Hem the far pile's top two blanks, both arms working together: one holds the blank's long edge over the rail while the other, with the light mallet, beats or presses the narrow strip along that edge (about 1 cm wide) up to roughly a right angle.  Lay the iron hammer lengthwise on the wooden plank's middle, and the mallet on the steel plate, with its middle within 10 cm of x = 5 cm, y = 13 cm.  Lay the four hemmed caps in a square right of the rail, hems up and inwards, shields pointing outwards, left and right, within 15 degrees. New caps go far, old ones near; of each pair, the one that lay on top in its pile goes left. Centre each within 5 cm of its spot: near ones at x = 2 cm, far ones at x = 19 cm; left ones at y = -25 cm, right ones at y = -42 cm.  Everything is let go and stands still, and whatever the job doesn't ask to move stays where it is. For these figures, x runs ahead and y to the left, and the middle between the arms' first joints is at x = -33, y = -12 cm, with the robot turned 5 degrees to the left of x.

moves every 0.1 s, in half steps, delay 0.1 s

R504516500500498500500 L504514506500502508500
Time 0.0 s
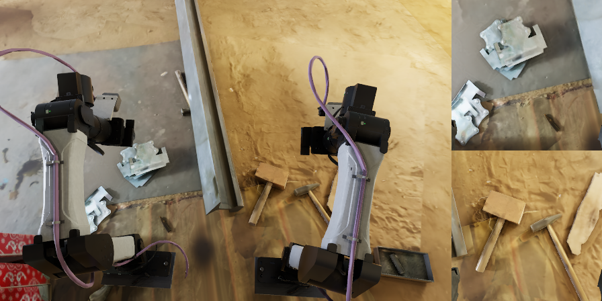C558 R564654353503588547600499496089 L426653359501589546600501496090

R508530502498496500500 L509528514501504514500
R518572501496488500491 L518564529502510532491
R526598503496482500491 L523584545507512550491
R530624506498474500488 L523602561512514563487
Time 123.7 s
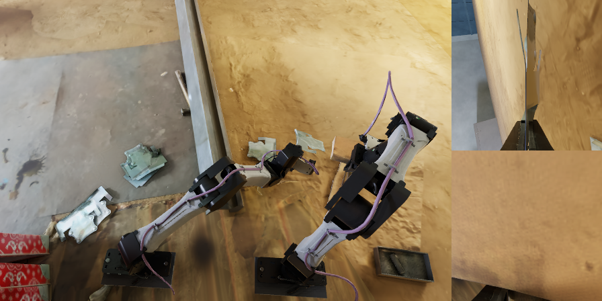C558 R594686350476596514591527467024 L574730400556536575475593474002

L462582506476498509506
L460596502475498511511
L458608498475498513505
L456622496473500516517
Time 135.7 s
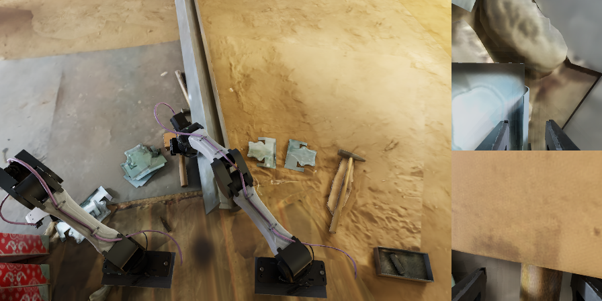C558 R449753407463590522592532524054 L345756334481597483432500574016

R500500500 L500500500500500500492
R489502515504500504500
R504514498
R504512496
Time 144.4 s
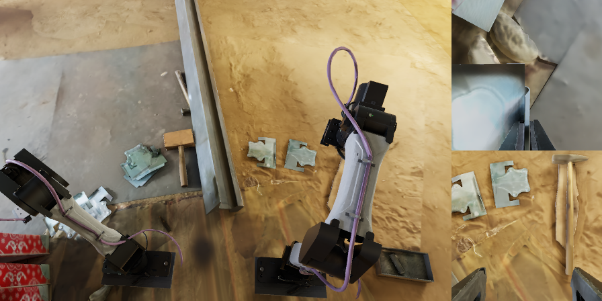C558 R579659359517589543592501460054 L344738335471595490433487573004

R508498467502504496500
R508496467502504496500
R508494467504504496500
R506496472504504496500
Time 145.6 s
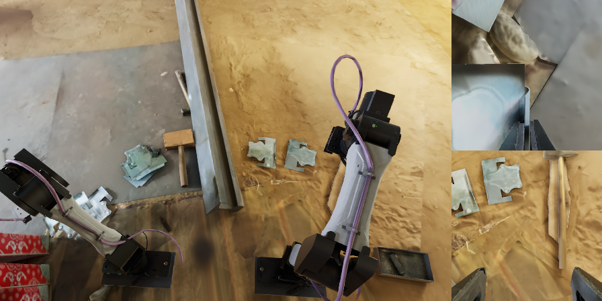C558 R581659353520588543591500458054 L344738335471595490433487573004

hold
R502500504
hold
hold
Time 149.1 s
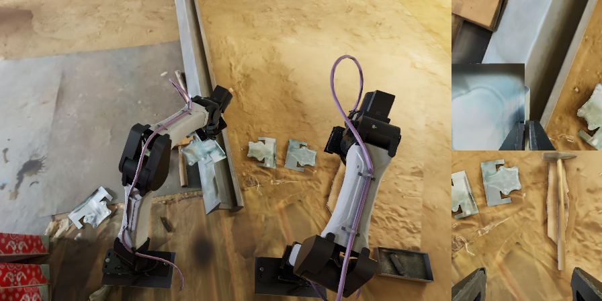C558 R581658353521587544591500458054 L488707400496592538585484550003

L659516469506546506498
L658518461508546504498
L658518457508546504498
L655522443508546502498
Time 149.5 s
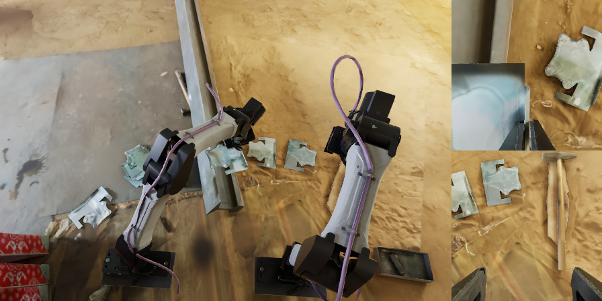C558 R581658353521587544591500458054 L514712393504592539595485527003

L653522435508548502498
L644528426508548500498
L644530424508548498498
L617546443506538500498
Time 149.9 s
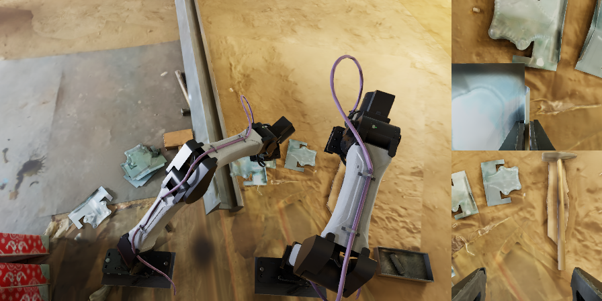C558 R581658353521587544591500458054 L538718381512592538599486502003

L594558463504530500498
L559576489500516502498
L534588504498508504498
L525594515498502506498
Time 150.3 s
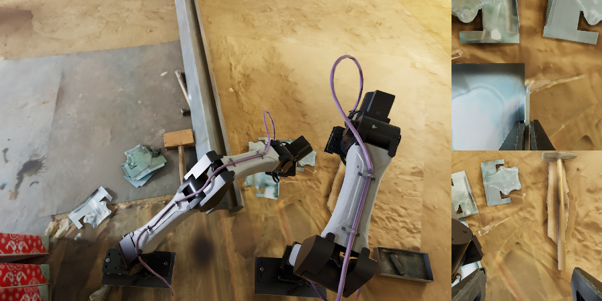C558 R581658353521587544591500458054 L551729374515592536598489487003

L521596515498502506498
L517576513
L508558508498500504498
L506538508
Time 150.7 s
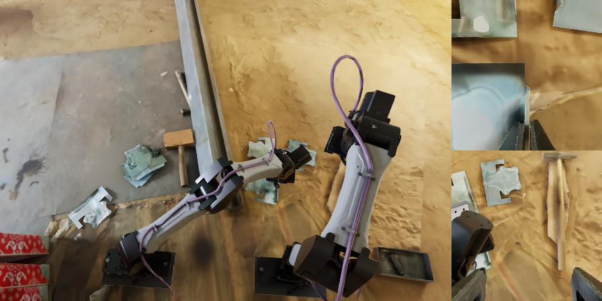C558 R581658353521587544591500458054 L553746375511594533599493486003

L513528509
L506522506500500500498
L506518506
L506510506
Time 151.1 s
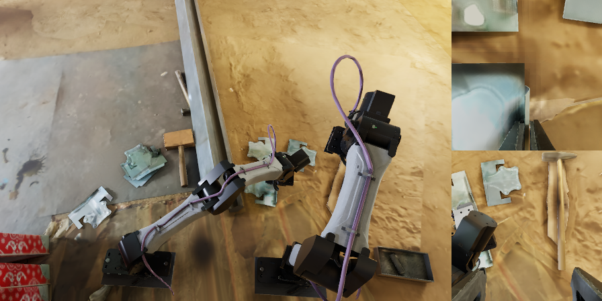C558 R581658353521587544591500458054 L553751375510594532599494487003

L504502504
L506498504502500498532
L506498504502500498532
L506498504502500498522
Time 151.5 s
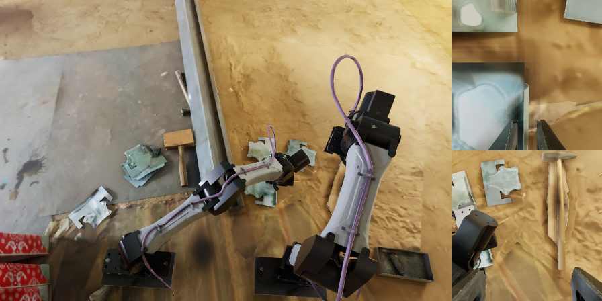C558 R581658353521587544591500458054 L553752375510594532599494487023

L506498504
L506498504
L504500504
hold
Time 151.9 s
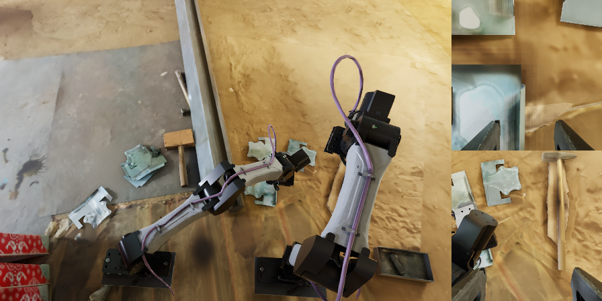C558 R581658353521587544591500458054 L554752376511594533599493487034

L500504500
hold
hold
L500490498
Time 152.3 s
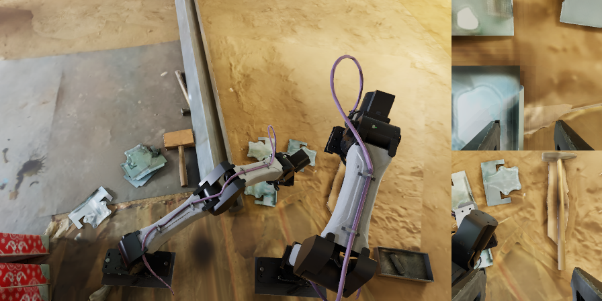C558 R581658353521587544591500458054 L554752376511594533599493487034

L500482498
L500456498502500498500
L500430498504500496500
L487388489506502494500
L483344485507502490500
L471314490509502485500
L464310498511502483500
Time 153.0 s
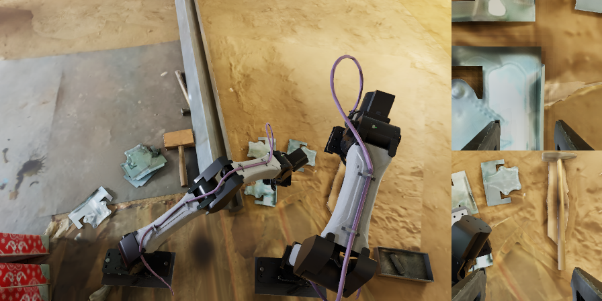C558 R581658353521587544591500458054 L549743373509594532599495486034

L429356520506506492500
L400404542500508504500
L373448563495512512500
L358470570491514517500
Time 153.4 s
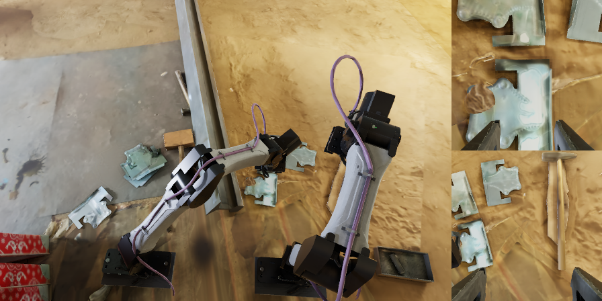C558 R581658353521587544591500458054 L538723377513593535599492485034

L349472556489518515500
L352462544491522511500
L356456532492524506500
L359452530492526504500
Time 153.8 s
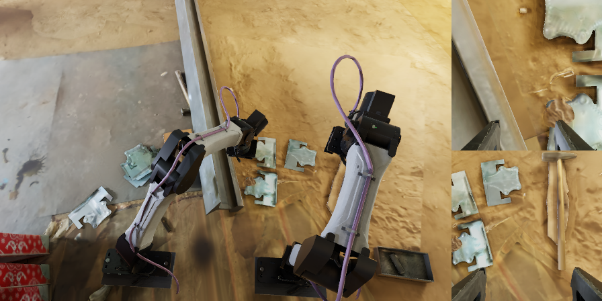C558 R581658353521587544591500458054 L512723389505596528599500483034

L357458522494526502500
L355464516494526502500
L352470502492526500500
L356468500494526498500
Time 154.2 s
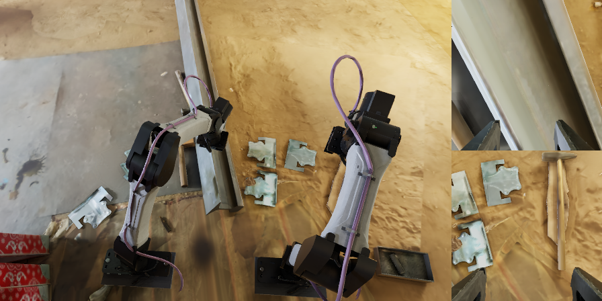C558 R581658353521587544591500458054 L485721395502597522597503477034

L357470494496526496500
L357472490498526496500
L359476482500528494493
L361478478500528492493
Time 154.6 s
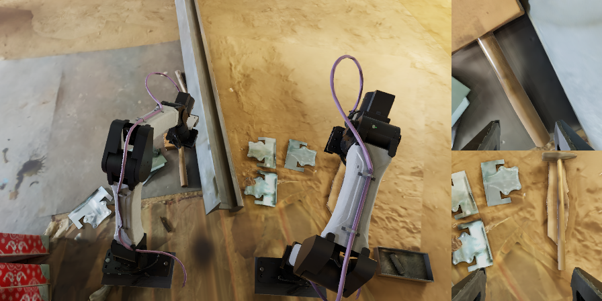C558 R581658353521587544591500458054 L458721395503599517596502471033

L360480472502528492490
L364482469502528492494
L368486459503528490500
L371490455505530490500
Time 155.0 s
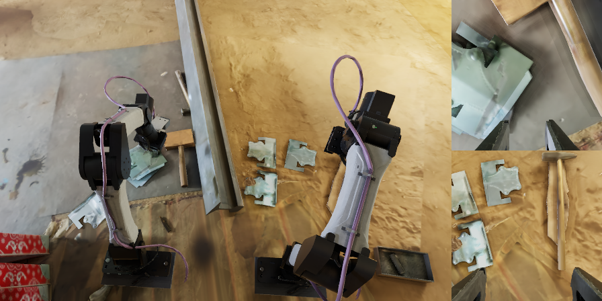C558 R581658353521587544591500458054 L431722392506599514594500465022

L373492447507530488500
L375492447509530487500
L379496443513530489500
L384504436513530489500
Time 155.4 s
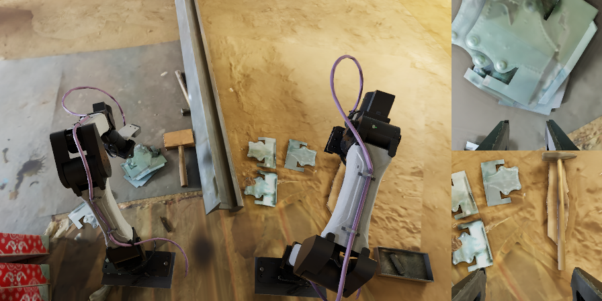C558 R581658353521587544591500458054 L405723384510598515591497460022

L390514430513530487500
L392522428515530487500
L397532422517530487500
L399532421521530489500
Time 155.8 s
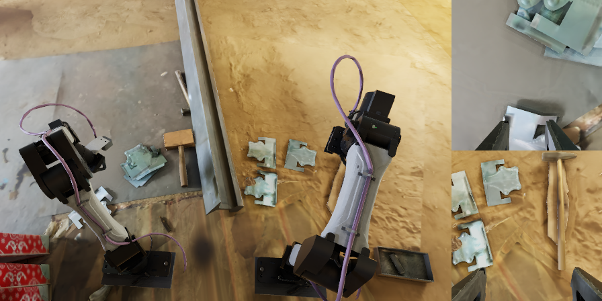C558 R581658353521587544591500458054 L381727372514597518589496454022

L404528423528528492500
L404528423532528496500
L415530421534528500500
L423532420536526502500
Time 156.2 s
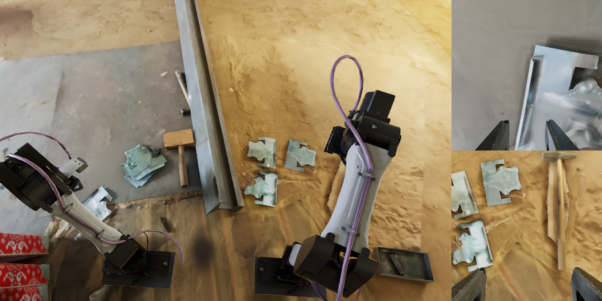C558 R581658353521587544591500458054 L362734355517595525585498448022

L451522443532524502500
L468510466528522502500
L492496496522518501500
L507488516518514499500
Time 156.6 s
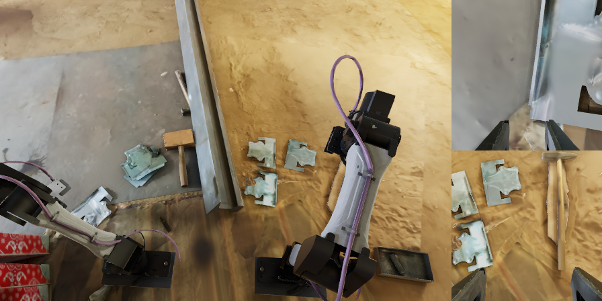C558 R581658353521587544591500458054 L350740341516593533582506443022

L515486521514510497500
L519488519512506495500
L519488517510504493500
L519488515510502491500
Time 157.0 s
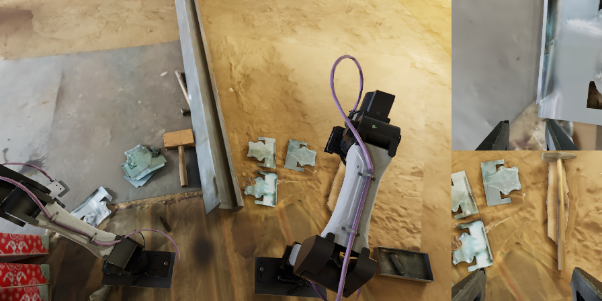C558 R581658353521587544591500458054 L349740342516592536579510440022

L519490513508502494500
L517492509504502494500
L514494503
L510496499
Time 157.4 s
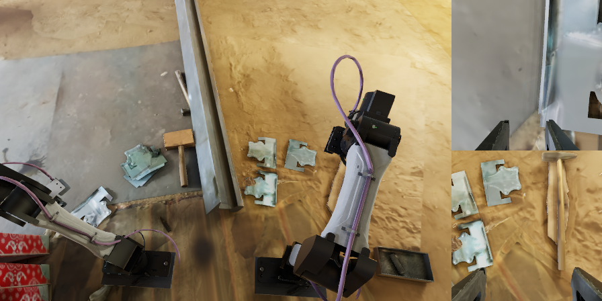C558 R581658353521587544591500458054 L350739344518590539579510440022

L506496498
L502498496
hold
hold
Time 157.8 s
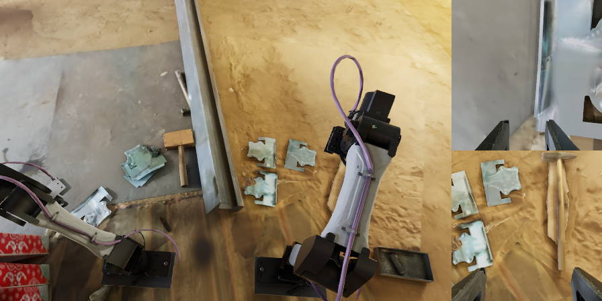C558 R581658353521587544591500458054 L352739344520590539579509439022

L498496498
L496496498
L496496498
L496496500
L498496500
L496496500
L496498498
L498500498
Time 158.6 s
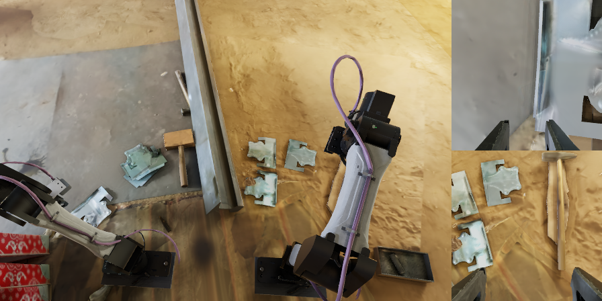C558 R581658353521587544591500458054 L352738344520590539579509439022

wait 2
L502508502498500498500
L504516506496502496500
L511538513492504492500
L517560521487508487500
L519580521483508485500
L525590515481508481500
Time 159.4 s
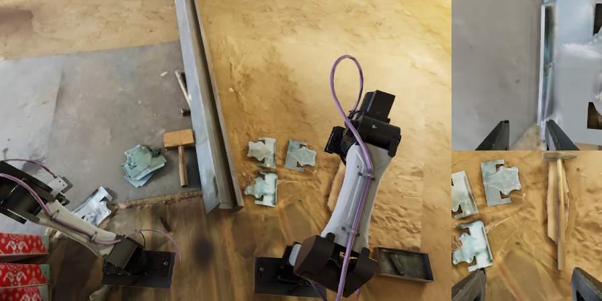C558 R581658353521587544591500458054 L352741347522590537577507436022

L522578501483502483500
L514566495485500487500
L509556489489498489500
L505554490489496489500
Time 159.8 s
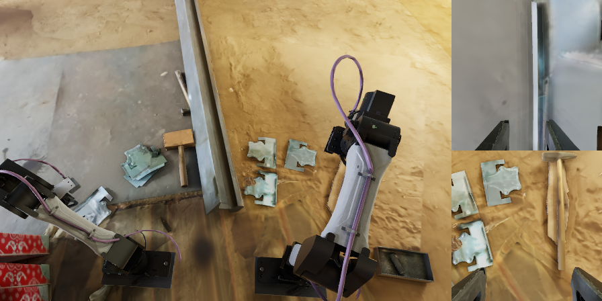C558 R581658353521587544591500458054 L355750349529591531575499434022

L507550490491496488500
L509544489491498490500
L510536491492498492500
L510530491494498492500
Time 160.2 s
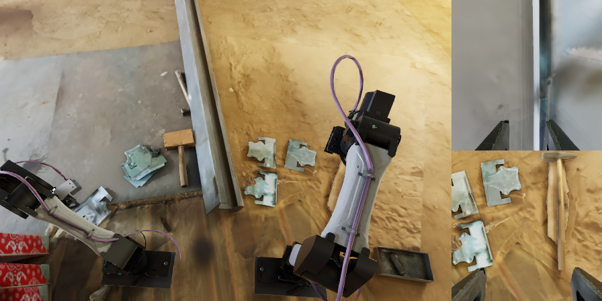C558 R581658353521587544591500458054 L355754349531590530575497434022

L508528492494498494500
L510528491494498492500
L510528491494498492478
L510528491494498492478
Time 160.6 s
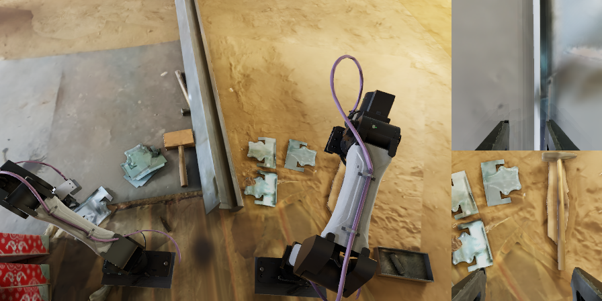C558 R581658353521587544591500458054 L354754349531590530575496434015

L510524491494498494493
L508514494496498496500
L502504496
L502502498
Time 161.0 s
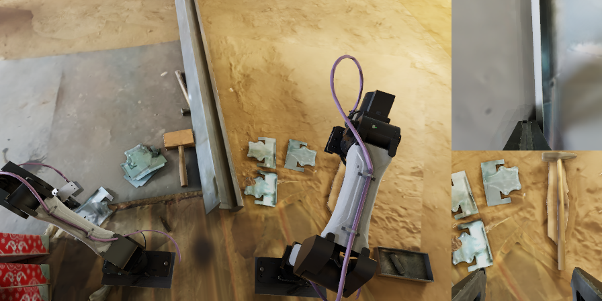C558 R581658353521587544591500458054 L355757348533590528575493434000

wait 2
L502492500
L502482500502500504500
L500454500504500508500
L500426500507500514500
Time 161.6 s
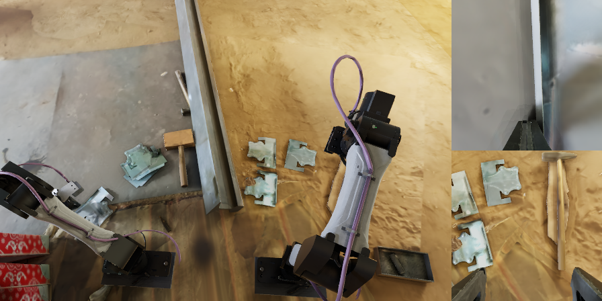C558 R581658353521587544591500458054 L356757347533590527575492435000

L488396507509500520500
L479382511513500525500
L479400511511500521500
L488428507509500516500
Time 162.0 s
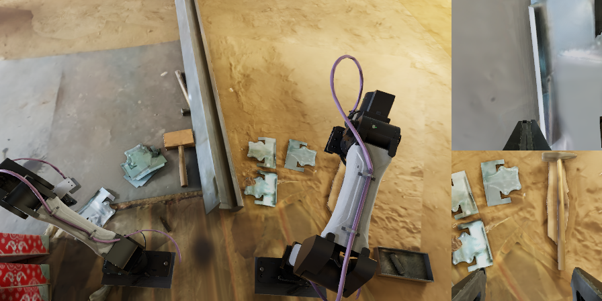C558 R581658353521587544591500458054 L356745347528591530576499435000

L494458504505502510500
L500474502504500506500
L498476502504500506500
L494476504504500506500
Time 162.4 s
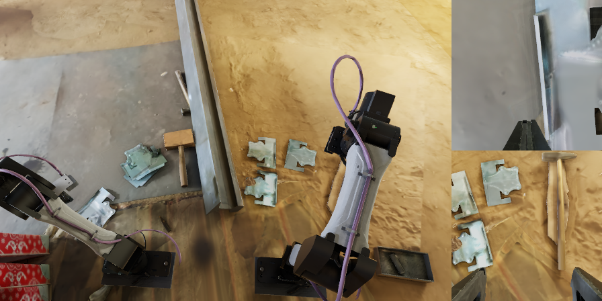C558 R581658353521587544591500458054 L356741347525592531576501435000

L492474506504500508500
L490474507504500508500
L492476506504500508500
L492484504504500506500
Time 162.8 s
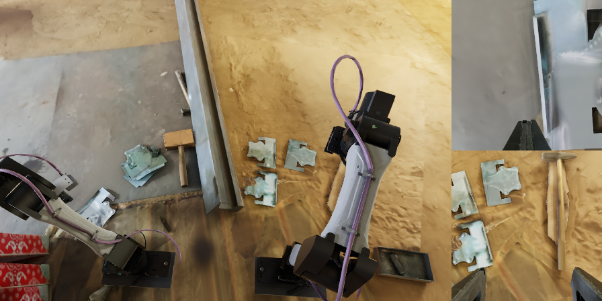C558 R581658353521587544591500458054 L356739347524592531576502435000

L496496502
hold
L498504504
L498502504
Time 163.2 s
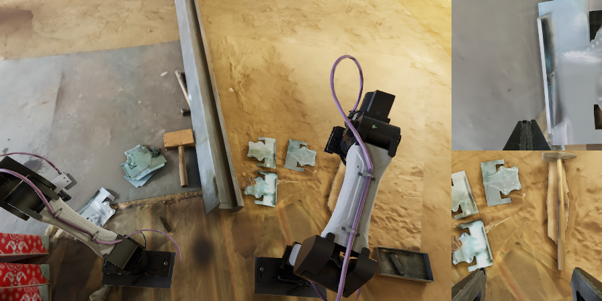C558 R581658353521587544591500458054 L355738348523592532576504435000

hold
hold
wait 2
L504508500500498496514
L506516498500496494507
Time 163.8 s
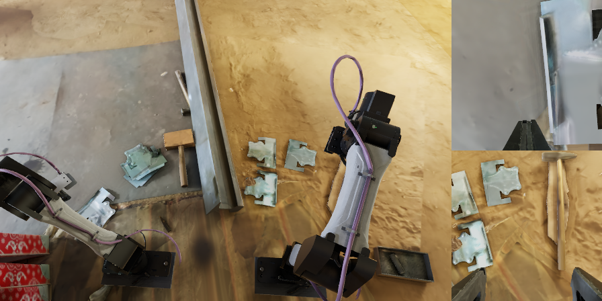C558 R581658353521587544591500458054 L355738348522592533576505435002

L512536493497490490512
L517556489497486486506
L523572487497484480515
L525580485495482478510
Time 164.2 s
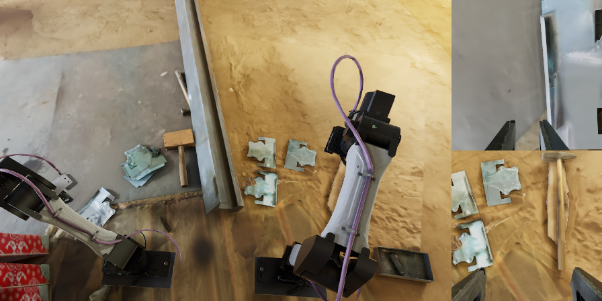C558 R581658353521587544591500458054 L356741348523592533578503437017

L515566487497484482506
L509554489497490486500
L508546494497494488500
L506544494497496490500
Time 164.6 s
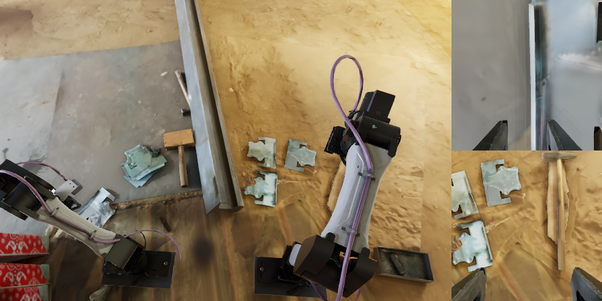C558 R581658353521587544591500458054 L359750346528591532581496441024

L502540498497496490500
L498538498500496492500
L498532498500496492500
L502526496500496494500
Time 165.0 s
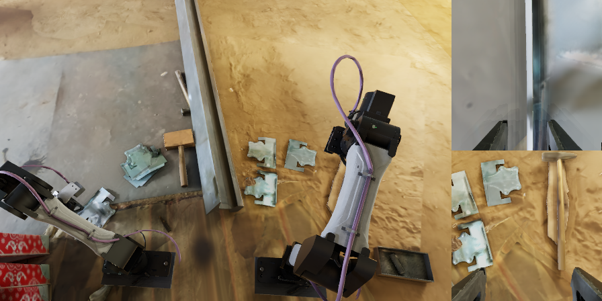C558 R581658353521587544591500458054 L359755346530590531581492442024

L502520496500496494500
L500516496500496494500
L502514496500496494500
L502514496500496494500
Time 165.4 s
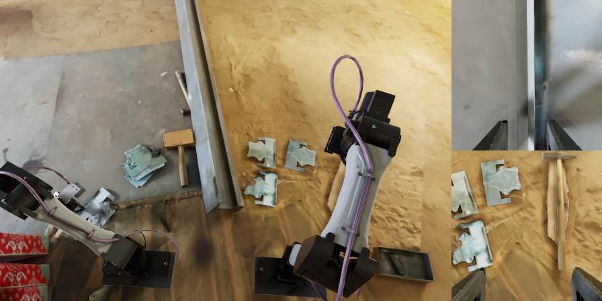C558 R581658353521587544591500458054 L359756346531590531581492442024

L504514496500498494476
L504514496500498494476
L504510496500498496491
L504510496
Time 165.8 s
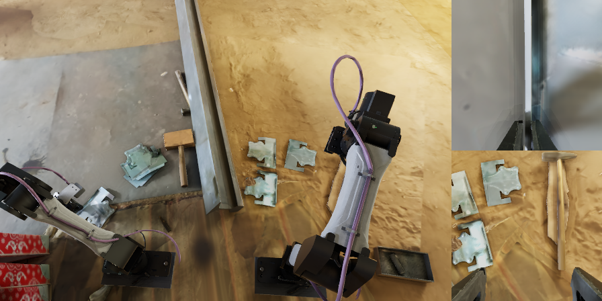C558 R581658353521587544591500458054 L359756346532589532582491443005

L504508496
L504508496
L504508496
L504508496
L504508496
L504508496
L504508496
L504508496
L504508496
L504508496
L504508496
L504508496
L504508496
L504508496
L504508496
L504508496
L504508496
L504508496
L504508496
L504504496
L504500496
L504490496498500502496
L504478496500500504496
L502456496500500508496
L502432496503500512496
